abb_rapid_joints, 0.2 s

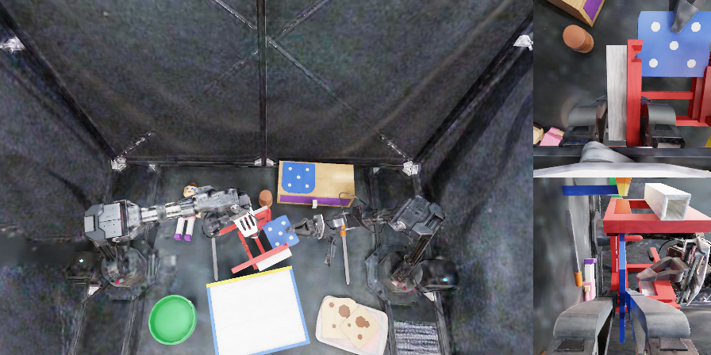R joints -42 10 58 124 77 109, 112 -88 145, -20 98 0, 1 1 100, 5. L joints 17 11 -4 3 74 168, 133 39 181, 8 -14 -99, -89 -45 0, 29. Camera -231 -23 1260, 43 1 -90, 2 -100 0
T_ROB_R: MoveAbsJ [-41.6,10.3,57.6,123.8,77.2,108.7], vmax, fine, tool0;
T_ROB_R: g_MoveTo 4.9;
T_ROB_L: MoveAbsJ [16.9,10.7,-4.5,2.9,73.8,167.9], vmax, fine, tool0;
T_ROB_L: g_MoveTo 28.6;

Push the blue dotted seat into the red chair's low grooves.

T_ROB_R: MoveAbsJ [-39.9,10.7,56.4,125.2,76.3,108.5], vmax, fine, tool0;
T_ROB_R: g_MoveTo 0.0;
T_ROB_L: g_MoveTo 0.0;
